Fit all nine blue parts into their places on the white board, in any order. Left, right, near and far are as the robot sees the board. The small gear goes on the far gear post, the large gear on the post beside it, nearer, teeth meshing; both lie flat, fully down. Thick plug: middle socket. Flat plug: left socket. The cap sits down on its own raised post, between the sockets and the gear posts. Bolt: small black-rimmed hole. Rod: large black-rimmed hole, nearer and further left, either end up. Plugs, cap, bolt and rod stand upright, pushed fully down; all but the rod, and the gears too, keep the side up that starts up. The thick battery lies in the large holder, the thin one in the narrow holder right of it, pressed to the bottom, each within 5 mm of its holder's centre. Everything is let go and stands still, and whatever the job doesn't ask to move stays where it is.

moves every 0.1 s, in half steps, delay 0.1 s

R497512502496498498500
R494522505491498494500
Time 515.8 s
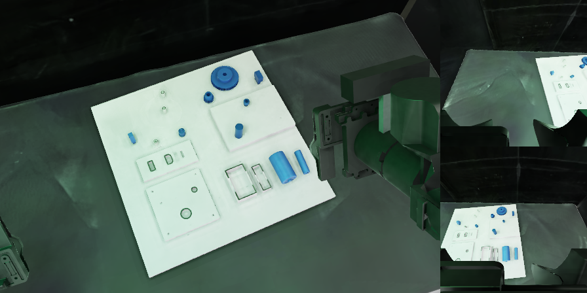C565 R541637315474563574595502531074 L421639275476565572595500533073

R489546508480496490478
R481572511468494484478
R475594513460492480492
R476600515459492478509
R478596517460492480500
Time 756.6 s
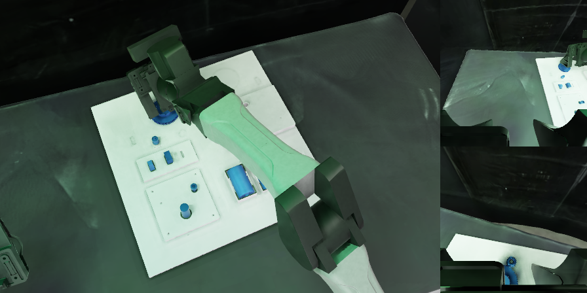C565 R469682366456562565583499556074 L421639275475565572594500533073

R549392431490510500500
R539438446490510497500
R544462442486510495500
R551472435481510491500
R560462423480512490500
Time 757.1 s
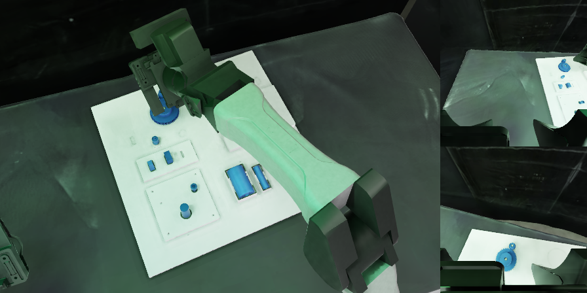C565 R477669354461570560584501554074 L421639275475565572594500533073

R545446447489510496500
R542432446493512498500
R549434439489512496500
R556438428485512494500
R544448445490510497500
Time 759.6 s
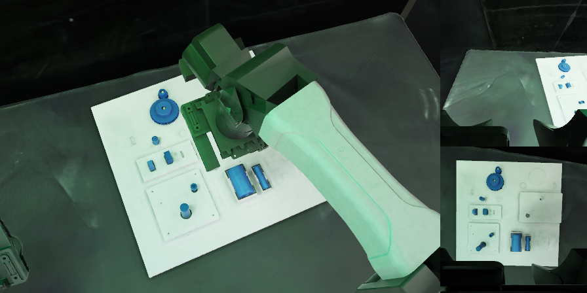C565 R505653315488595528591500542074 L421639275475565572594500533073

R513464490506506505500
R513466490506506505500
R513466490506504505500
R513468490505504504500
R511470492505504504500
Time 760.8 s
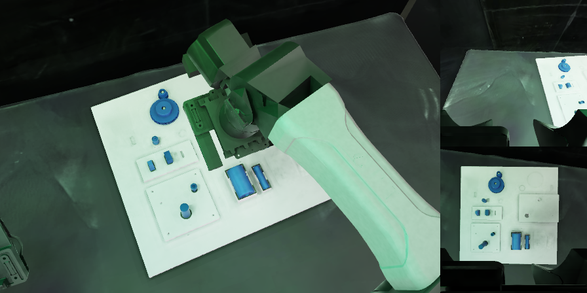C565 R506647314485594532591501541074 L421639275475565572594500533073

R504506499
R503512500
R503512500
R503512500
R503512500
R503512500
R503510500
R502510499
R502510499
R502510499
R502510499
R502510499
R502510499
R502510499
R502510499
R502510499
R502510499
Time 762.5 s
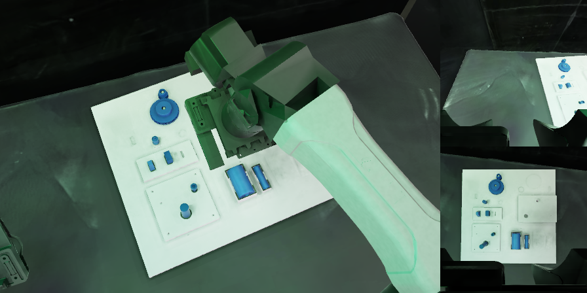C565 R506647314485593532592501540074 L421639275475565572594500533073

R500508500
R500506500
hold
hold
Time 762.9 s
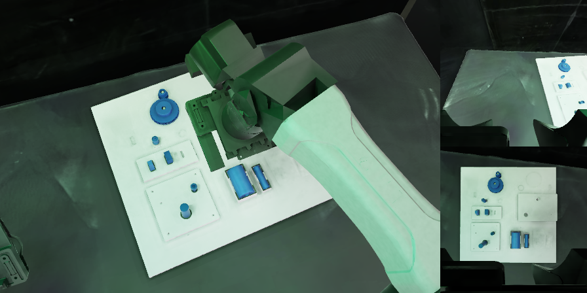C565 R507648314486594531592500540074 L421639275475565572594500533073

done
